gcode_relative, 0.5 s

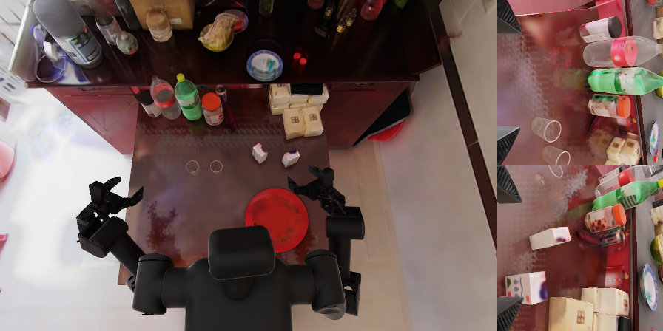R 416 -238 212, 70 47 -54, 46 -87 -16, 103. L 376 433 233, 74 -34 -58, -40 -91 3, 103. Camera 66 -18 1357, 31 -2 -95, -2 -100 1

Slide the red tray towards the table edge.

T1 G91 G1 X11.1 Y77.2 Z-28.1 A9.3 B5.5 C6.8 S103.0
